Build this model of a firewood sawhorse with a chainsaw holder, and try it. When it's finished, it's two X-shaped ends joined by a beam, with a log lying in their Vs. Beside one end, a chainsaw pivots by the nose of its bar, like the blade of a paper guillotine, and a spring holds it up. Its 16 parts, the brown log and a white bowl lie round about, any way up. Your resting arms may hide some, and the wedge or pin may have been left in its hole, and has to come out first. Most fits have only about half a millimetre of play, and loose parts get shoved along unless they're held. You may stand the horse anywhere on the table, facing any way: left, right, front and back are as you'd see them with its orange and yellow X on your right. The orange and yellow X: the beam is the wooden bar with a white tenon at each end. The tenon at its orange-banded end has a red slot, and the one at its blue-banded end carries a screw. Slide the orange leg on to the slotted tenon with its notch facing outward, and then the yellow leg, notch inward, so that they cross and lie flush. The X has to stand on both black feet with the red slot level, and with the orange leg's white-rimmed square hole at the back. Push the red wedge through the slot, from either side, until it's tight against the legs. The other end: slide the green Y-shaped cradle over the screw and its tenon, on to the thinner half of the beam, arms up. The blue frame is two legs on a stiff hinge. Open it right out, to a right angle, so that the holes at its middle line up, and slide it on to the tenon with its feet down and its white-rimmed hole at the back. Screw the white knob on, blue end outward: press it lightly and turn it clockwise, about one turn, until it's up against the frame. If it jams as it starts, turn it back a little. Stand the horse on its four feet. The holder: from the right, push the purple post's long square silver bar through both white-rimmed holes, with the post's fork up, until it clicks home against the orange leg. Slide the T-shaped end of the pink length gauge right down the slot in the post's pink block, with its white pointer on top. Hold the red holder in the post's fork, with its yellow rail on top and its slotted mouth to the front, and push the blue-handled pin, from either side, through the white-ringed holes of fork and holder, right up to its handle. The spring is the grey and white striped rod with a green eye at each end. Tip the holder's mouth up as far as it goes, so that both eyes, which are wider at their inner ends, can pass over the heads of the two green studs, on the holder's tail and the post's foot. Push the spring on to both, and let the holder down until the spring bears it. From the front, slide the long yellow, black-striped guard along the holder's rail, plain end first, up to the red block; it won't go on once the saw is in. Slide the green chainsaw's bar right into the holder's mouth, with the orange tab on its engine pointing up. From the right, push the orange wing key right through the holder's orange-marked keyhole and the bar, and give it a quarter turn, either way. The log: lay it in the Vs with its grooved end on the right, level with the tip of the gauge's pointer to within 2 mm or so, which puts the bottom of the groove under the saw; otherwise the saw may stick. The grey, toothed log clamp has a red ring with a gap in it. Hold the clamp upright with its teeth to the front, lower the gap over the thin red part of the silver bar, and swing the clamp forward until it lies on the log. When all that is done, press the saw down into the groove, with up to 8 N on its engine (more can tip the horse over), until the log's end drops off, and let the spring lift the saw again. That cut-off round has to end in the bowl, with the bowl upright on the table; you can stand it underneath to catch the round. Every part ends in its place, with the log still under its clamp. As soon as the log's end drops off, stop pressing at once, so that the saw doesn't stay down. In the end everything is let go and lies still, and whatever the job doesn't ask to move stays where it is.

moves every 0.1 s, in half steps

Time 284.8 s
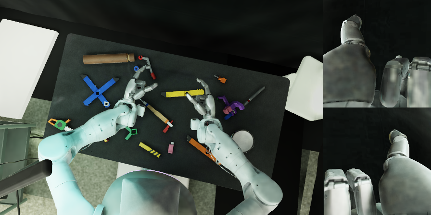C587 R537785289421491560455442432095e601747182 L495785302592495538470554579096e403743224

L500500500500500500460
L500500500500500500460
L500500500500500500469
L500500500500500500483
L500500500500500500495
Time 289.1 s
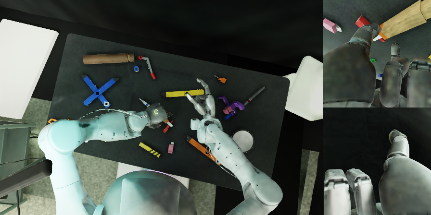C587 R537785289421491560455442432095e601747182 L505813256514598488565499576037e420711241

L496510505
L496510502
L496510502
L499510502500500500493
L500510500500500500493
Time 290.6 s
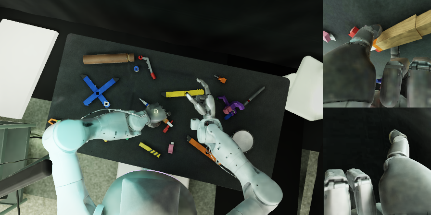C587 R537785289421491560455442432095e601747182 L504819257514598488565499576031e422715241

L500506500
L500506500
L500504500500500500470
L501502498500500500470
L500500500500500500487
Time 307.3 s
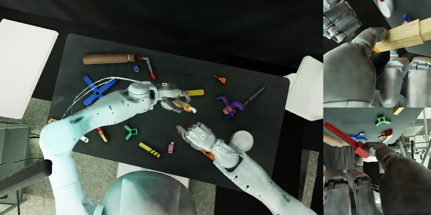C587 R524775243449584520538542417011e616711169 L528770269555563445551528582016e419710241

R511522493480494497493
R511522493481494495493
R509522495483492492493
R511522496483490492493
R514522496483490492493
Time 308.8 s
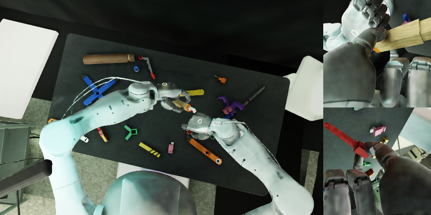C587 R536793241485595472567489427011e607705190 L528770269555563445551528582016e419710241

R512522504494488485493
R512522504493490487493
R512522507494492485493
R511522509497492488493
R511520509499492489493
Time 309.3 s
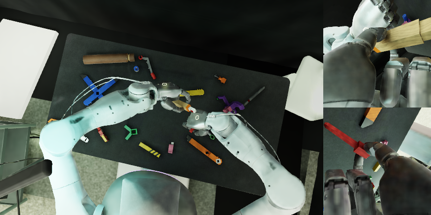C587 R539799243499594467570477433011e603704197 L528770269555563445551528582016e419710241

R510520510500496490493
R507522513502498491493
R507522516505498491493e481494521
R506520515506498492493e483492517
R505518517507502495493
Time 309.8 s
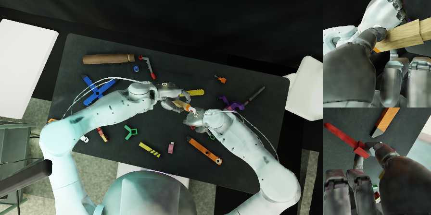C587 R541804246508595470570473434011e598704202 L528770269555563445551528582016e419710241

R503518518509502495493
R502518520512504497493
R501516521513506500493
R501516521514506498493
R501516521514506498493
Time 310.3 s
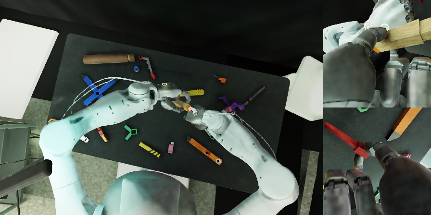C587 R542810253510598481566480428011e598706203 L528770269555563445551528582016e419710241

R499516520514506501493
R499514520514508501493
R500508513508504499493
R500508510507504501493
R499510514510506500493
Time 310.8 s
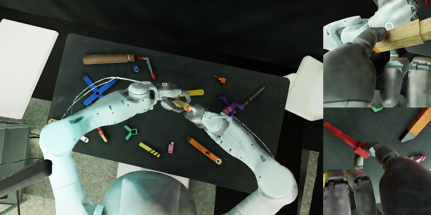C587 R542813257509599491562488422011e598709203 L528770269555563445551528582016e419709241

R502508514510504500493
R500508513510504500493
R500510513508504499493
R498508512507502501493
R498506509507502501493
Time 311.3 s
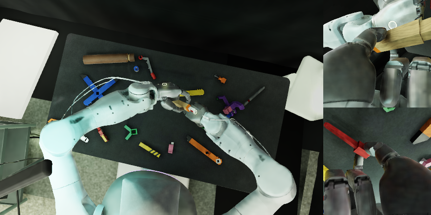C587 R542815260509600499559494420011e598711203 L528770269555563445551528582016e419709241

R499506507506504499493
R499506507
R499506507504502501493
R499506507
R501506506504502501493
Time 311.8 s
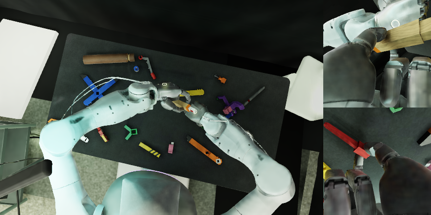C587 R542817262509600502557497418011e598712203 L528770269555563445551528582016e419709241

R498504506
R500504503
R500504503
R499506502503500500493
R499506502
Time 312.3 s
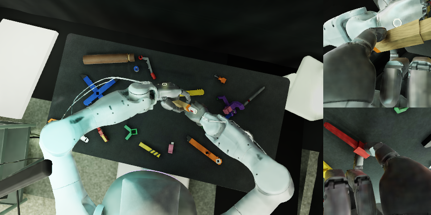C587 R542818263509600505557499418011e597713203 L528770269555563445551528582016e419709241

R500508500
R499508502
R499508502
R499506502
R500504500
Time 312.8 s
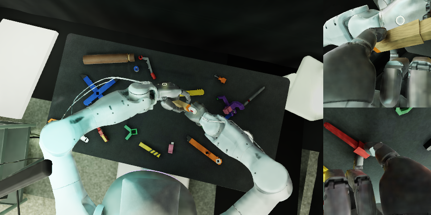C587 R542821263509600505557499418011e597714204 L528770269555563445551528582016e419709241

R502500501
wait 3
R500500500500500500516
R500500500500502500516
R500500500500502500509
hold
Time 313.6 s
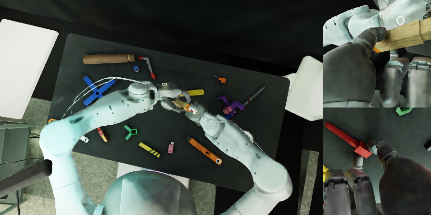C587 R542821263509599505556499417020e597714203 L528770269555563445551528582015e419709241

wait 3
R492470494502504507500
R486440486504508514500
R486458486505510517520
R485486483506512518520
R485494480505514519510
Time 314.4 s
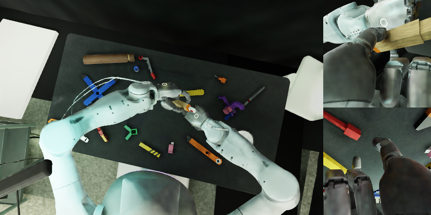C587 R538812259495599509548510413039e603713197 L528770269555563445551528582015e419709241

R484494482505514519500
R484494482505514519500
R485494480505514519500
R484492482507514521500
R482492481507512521500
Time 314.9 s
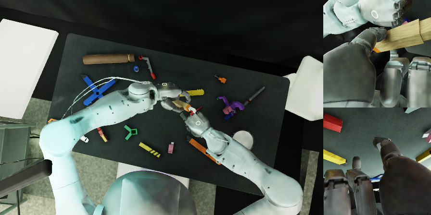C587 R533810254478596516532523408039e607717190 L528770269555563445551528582015e419709241

R483494479505512519500
R484494482505514519500
R484494482505514519500
R485494480505512519500
R484492482507512521500
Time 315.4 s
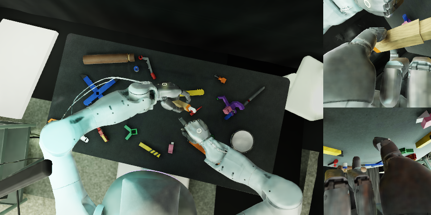C587 R529808249462589525515532407039e609722186 L528770269555563445551528582015e419709241

R482492481507514521500
R483494479505514519500
R485494480505514519500
R485494480504514521500e504536470
R485496477504514521500e503542464
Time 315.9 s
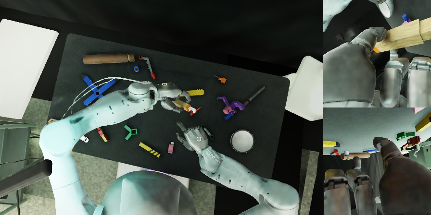C587 R524806244450579535495538408040e610729180 L528770269555563445551528582015e419709241

R489498476503516518500
R489496476503516518500
R493496474501518518500
R497498472497518516500e504550428
R506502474496518512500
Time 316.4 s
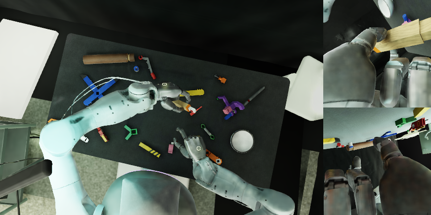C587 R522805237444570545473536411040e610739169 L528770269555563445551528582015e419709241

R511506473492518509500
R513506477491516505500
R518510478489514501500
R521510481488512498500
R521508483490510497500
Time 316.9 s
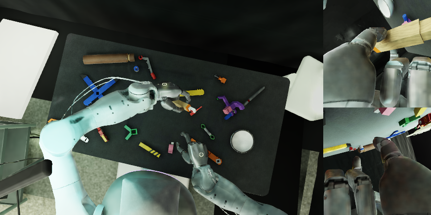C587 R527807232448572546461528412040e609744153 L528770269555563445551528582015e419709241

R521508486490508497500
R521508486488508496500
R523508488488508496500
R521510486488506496500
R522510489488506496500
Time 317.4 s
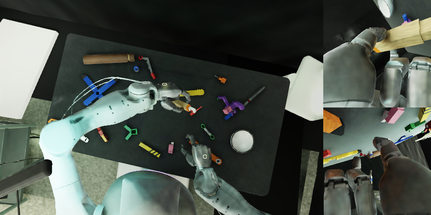C587 R533809229455579541455520413040e609743144 L528770269555563445551528582015e419709241

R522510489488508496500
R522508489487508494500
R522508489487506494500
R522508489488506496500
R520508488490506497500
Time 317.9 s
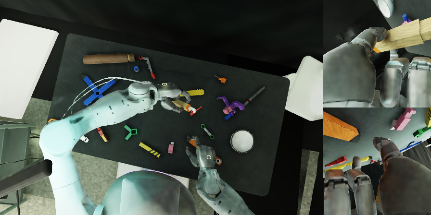C587 R540812226462586534450511414040e607744135 L528770269555563445551528582015e419709241

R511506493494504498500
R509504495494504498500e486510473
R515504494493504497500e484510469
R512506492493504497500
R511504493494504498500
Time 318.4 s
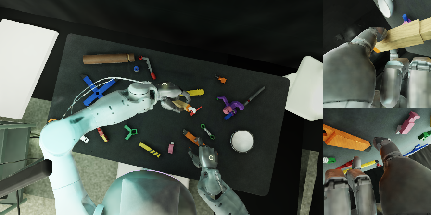C587 R544813224466589529447507416040e604745129 L528770269555563445551528582015e419709241

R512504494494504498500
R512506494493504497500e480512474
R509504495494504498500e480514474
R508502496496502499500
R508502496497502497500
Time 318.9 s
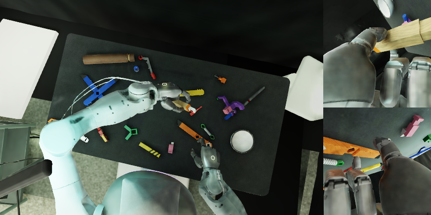C587 R547814222469592525444504417040e601747124 L528770269555563445551528582015e419709241

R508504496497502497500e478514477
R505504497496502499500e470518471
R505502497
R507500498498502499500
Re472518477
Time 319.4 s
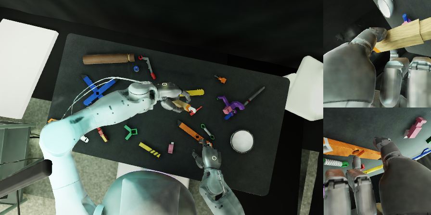C587 R549815221471593523443502418040e597749120 L528770269555563445551528582015e419709241

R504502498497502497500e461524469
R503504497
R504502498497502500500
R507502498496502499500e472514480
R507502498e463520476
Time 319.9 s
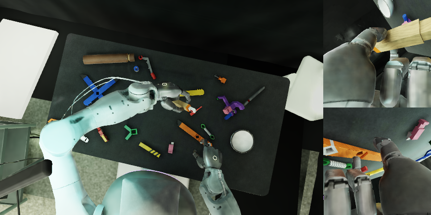C587 R550815221472594521441500419040e590753115 L528770269555563445551528582015e419709241

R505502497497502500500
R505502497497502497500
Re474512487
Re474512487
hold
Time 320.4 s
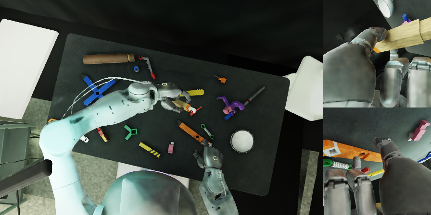C587 R551816220473594519440500420040e585755112 L528770269555563445551528582015e419709241

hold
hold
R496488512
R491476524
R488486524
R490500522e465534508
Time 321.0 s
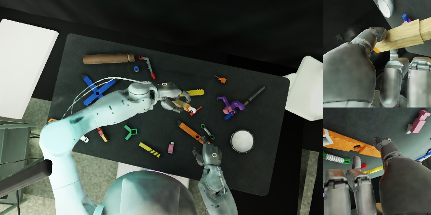C587 R549813225474594519441500419040e584758115 L528770269555563445551528582015e419709241

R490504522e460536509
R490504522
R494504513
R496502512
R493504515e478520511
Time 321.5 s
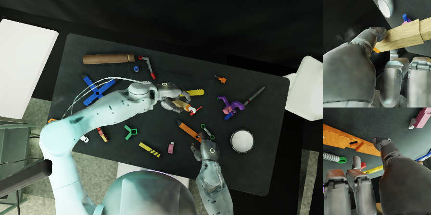C587 R547814229473594519441500420040e579764118 L528770269555563445551528582015e419709241

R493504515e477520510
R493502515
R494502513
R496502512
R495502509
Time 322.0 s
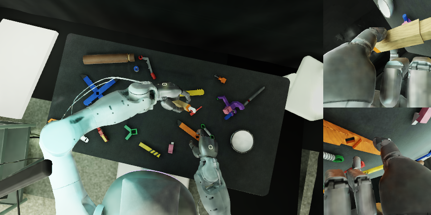C587 R545815233473594520441500420040e575768121 L528770269555563445551528582015e419709241

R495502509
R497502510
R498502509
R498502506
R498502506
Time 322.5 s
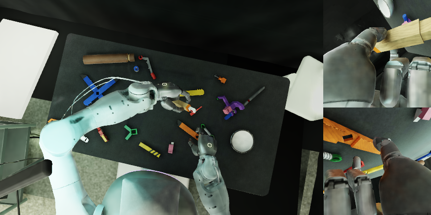C587 R544815235473594520441500420040e574770123 L528770269555563445551528582015e419709241

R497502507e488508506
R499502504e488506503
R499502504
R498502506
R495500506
